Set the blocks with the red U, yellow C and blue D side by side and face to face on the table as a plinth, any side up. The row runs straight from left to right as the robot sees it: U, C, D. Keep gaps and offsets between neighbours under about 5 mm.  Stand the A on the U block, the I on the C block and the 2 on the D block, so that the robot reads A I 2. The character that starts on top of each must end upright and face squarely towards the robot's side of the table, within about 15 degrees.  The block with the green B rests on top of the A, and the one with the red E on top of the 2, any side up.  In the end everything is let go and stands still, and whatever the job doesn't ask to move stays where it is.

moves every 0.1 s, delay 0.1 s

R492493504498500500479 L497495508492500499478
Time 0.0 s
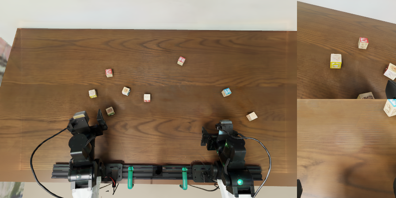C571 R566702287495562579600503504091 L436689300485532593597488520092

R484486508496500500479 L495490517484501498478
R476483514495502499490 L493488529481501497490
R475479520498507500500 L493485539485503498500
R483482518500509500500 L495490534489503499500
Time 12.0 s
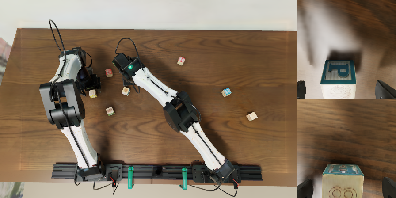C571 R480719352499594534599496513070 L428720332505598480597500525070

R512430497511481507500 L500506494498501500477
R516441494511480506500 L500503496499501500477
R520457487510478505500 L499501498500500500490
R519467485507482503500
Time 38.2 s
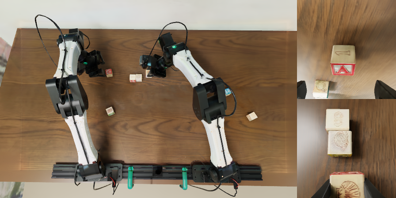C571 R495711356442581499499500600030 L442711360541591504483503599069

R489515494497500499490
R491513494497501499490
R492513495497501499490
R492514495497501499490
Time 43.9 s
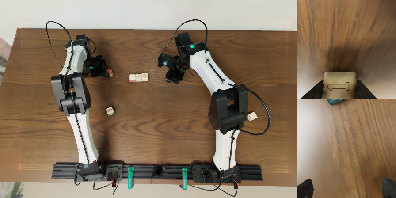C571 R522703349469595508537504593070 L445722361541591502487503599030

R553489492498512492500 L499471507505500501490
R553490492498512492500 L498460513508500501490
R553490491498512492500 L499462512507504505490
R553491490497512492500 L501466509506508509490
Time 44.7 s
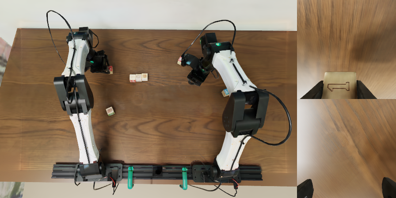C571 R551701345484599505558505581070 L447713361533594498499503600030

R552494491497512492500 L504473499507513514490
R552495493496511492500 L504475496507513514490
R551496495496511492500 L505476492506513514490
R551496496496512491500 L507476490506514515490
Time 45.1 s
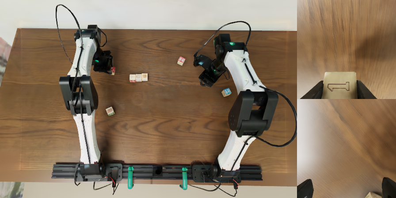C571 R565701343491600501567505574070 L451711358520598494513503599030

R551498495495514491500 L509478490507516517490
R539502495495511493500 L505479495507512513490
R534505494494511493500 L505478495508513514490
R531505493492512492500 L505479494510514515490
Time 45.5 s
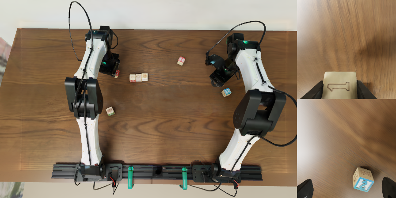C571 R577700341498600498576503565070 L456709354506600494528504596030

R530505493491515492500 L508478491511516517490
R530506495490517491500 L512477490512518518490
R526508495490518491500 L512477491513519518490
R524509496490518491500 L509479491513518518490
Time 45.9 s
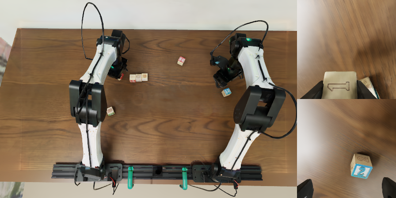C571 R583702339503599488584504555070 L461708351491600503545502589030

R521509496490519492500 L508480491513518518490
R520509497490519492500 L508480491514518518490
R518509498493514494500 L509480492515518517490
R516510498497509495500 L509479492516518516490
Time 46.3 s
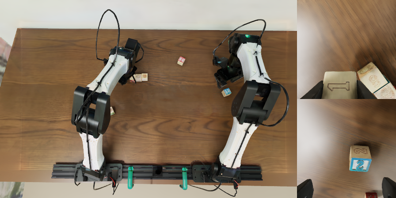C571 R586704339506597476592504540070 L467707347478596517563501578030

R514509497498505496500 L509481492516517516490
R513509496498503497500 L508483491515517516490
R512509494497503498500 L509486491516517515490
R511509492497502499500 L509487491516517515490
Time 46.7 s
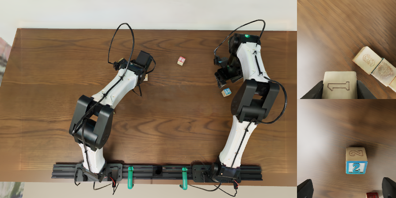C571 R587706339508597476593501536070 L474707343471588539580499561030

R511508492496502499500 L509487491516518514490
R510507492496502499500 L508488493517518513490
R509505493497502499500 L505488495517517512490
R509506494497501499500 L504488496517517512490
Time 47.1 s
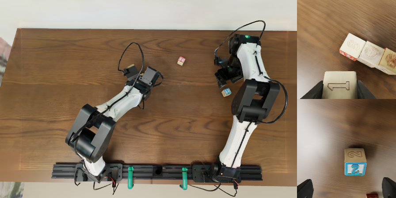C571 R588706339507597476594501535070 L480708340473578557589498545030

R508505494497501499500 L501489499517517512490
R505505495 L499490501517517511490
R502504497 L496491501511512510490
R500502498 L495492501511513509490
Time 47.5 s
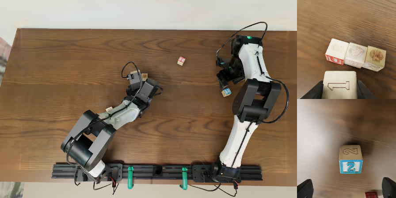C571 R590707338508596474594501534070 L482709340481564574596497527030

L497491505515515507490
L495493505516517507490
L495498504514519507490
L495501502508514507490
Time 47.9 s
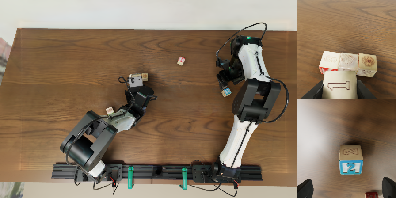C571 R590708338508596474594501534070 L483706342492547588599495511030

L497508499500509507490
L500506499498505505490
L500500502500503502490
L499500502
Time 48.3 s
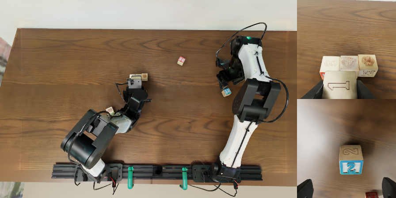C571 R590708338508596474594501534070 L482707342497543590600501502030

L498500502
L498501501
hold
hold
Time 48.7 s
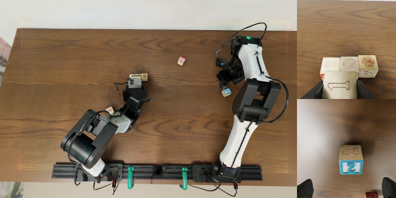C571 R590708338508596474594501534070 L482707342498543590600502501030

hold
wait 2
L493500511
L488500519
L488499521
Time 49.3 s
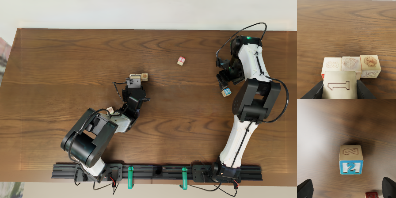C571 R590708338508596474594501534070 L478709344497545589600502503030

L496495523
L501493523503502498490
L502494522502502498490
L502494519502502498490
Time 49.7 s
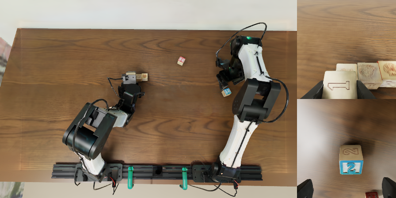C571 R590708338508596474594501534070 L475711348497545589600502503030

L503492517503502499490
L503494515503501499490
L504495515503501499490
L503495515
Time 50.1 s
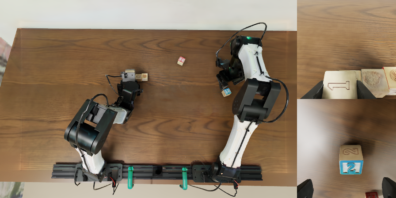C571 R590708338508596474594501534070 L475712352497545589600502502030

L503496514
L503496511
L504496508
L504496506
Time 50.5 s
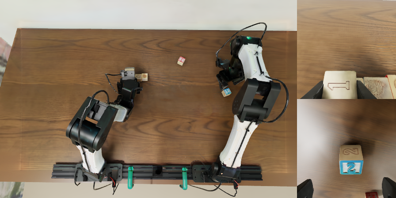C571 R590708338508596474594501534070 L474712354497544590600502503030

L504496506
L503496505
L502496504
L501497503
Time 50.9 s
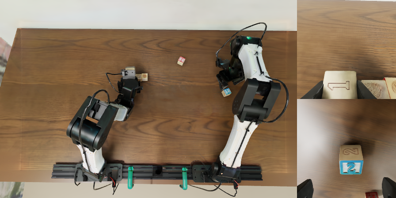C571 R590708338508596474594501534070 L475711355498544590600501502030

L500498501
hold
hold
hold
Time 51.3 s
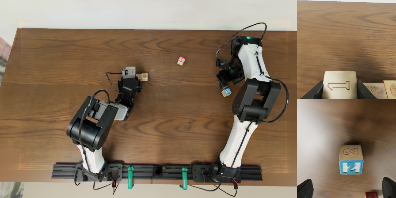C571 R590708338508596474594501534070 L475711355498543590600501502030

hold
R503510499 L499503500499500500490
R505521496500502500500 L499507499498500501490
R506527496 L500506499498500500530
R507525496 L500504499499500500530
R506519498 L500502500500500500523
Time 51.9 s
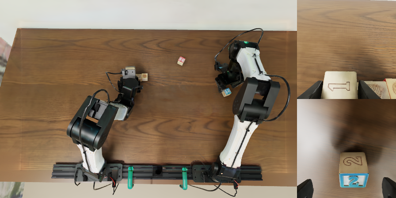C571 R591716336508596473594502533070 L475712355498544590600501502058

R505515498
R504509500 L502496489499501500500
R504505501 L503490478498502501500
R504503502 L503479471
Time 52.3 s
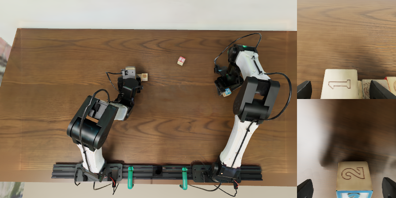C571 R591719335507596472594502533070 L475713354497546589600502502059

R504503502 L504466470
R503503502 L496461474503507498500
R503503502 L486462475501512498500
R503502501 L488476482500511499500
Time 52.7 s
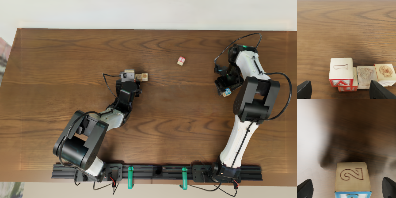C571 R591719335507596473594502533070 L474704346501547588600502497059

R502502501500501500478 L485488481499515499511
R501502501500501500478 L481501475497519500511
R500502501500500500490 L477505473497519500505
R500502501500500500474 L481500474499522499500
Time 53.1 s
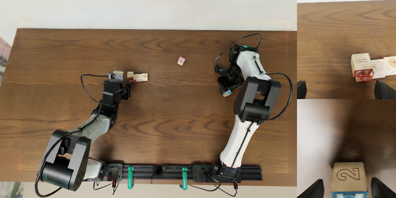C571 R592719335507596473595502532048 L462699341511549586599501487069

R500502500500500500474 L482500473498525499500
R500502500500500500489 L486501475499523499500
R499502500500500500471 L488496476501526499500
R500502500500500500471 L486495474501529500500
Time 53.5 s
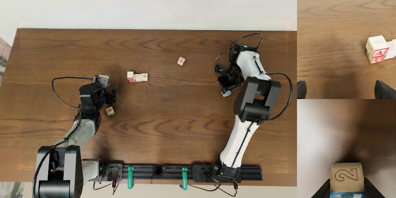C571 R592719335507596473595502532030 L452700336523552582596499473069

R500502500500500500472 L493491480503524500500
R500487504502500499490 L501479489509520500500
R500473508505500499490 L503477492509514500500
R500466513507500498490 L498480491507509500500
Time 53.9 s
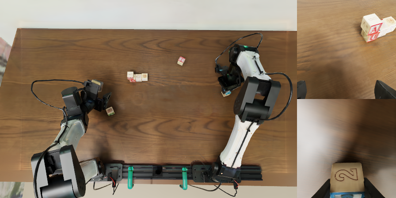C571 R592719335507596473595502532029 L447701329538555574590495458069

R487461510511501501490 L501483495507506501500
R474459505515501503490 L504486499506505501500
R473462500515502504490 L505489500505504500500
R462466500515502505490 L504490500504503500500
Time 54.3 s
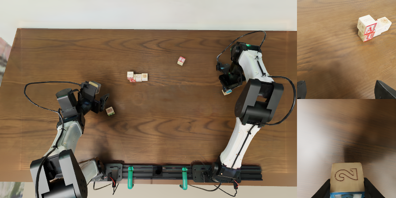C571 R589711335506598481595500531029 L446699327541553574588497453069

R454472502515502505490 L503491500504502500500
R448475500515503506490 L503491501503502500500
R460477500512503505490 L502493501503502499500
R461477500512504506490 L502495501
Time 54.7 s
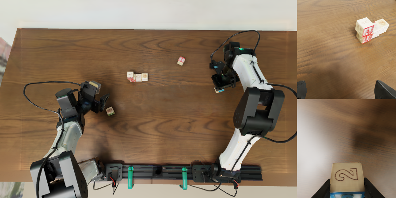C571 R577708336503600494595499531029 L446698327542552574588498452069

R459479501513505506490 L501497501
R450479499515504506490 L500497501
R460479499512503505490
R461479498512504506490
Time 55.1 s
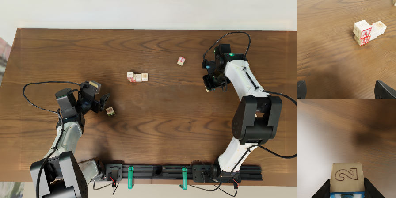C571 R567706336500600505596499529029 L447697327543551575587498451069

R460481499513505506490
R452481497514504506490
R462481497511503505490
R463481497511504505490
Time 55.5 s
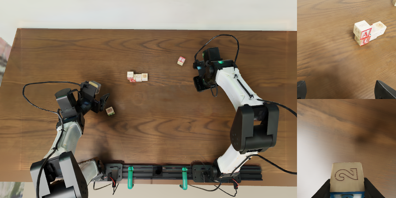C571 R555705336496599517596499527029 L447697327543551575587498451069

R461483499512505506490
R453482497514505506490
R466482497511505504490
R468482497511506503490
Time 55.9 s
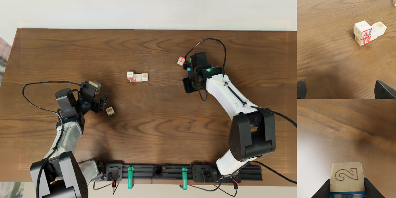C571 R542704336492596528597501525030 L446697327543550575587498451069

R466482500513506503490
R457482498515505504490
R470482497512505503490
R472486497511506503490
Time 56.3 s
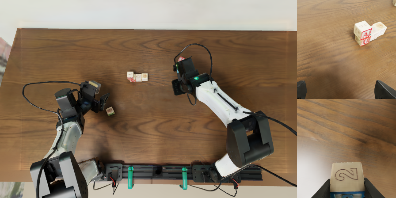C571 R530703336489592538597501524030 L446697327543550575587498451069

R469489500512507502490
R460492498513506502490
R471494497509505501490
R474494499509506501490
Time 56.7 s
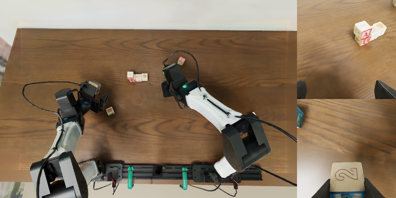C571 R518702336488586550598502522030 L446697327543550575587498451069

R471492503511507502490
R461490504513506503490
R469490502510506502490
R470493503513507501490
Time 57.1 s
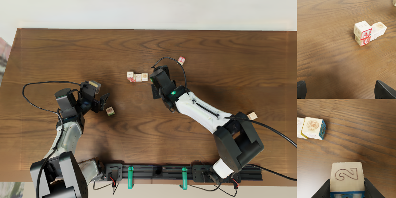C571 R507703336488580559598501519030 L446697327543550575587498451069

R465492506518508502490
R472492503515506501490
R481496501514507500490
R484494505518509501490
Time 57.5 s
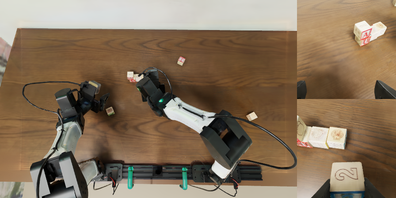C571 R497703337487571570599502516030 L446697327543550575587498451069

R484498504520509500490
R487503500520509499490
R493502501520509498490
R495500502521509497490
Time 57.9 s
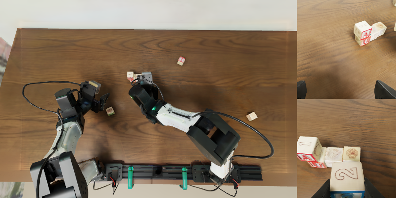C571 R489702340489550586599505510030 L446697327543550575587498451069

R497500502521509496490
R499502500520508494490
R503503497513507493490
R503504498506505492490
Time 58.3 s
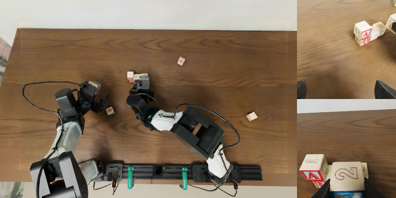C571 R487703342493531595600506505030 L446697327543550575587498451069

R501501500503503495490
R498499502503502498490
R497499504
R497498503
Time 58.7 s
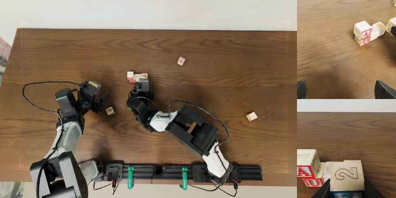C571 R489706342497529596600500503030 L446697327543550575587498451069

R497494503
R496491503
R495490503
R495490502
R495490502
R496491503
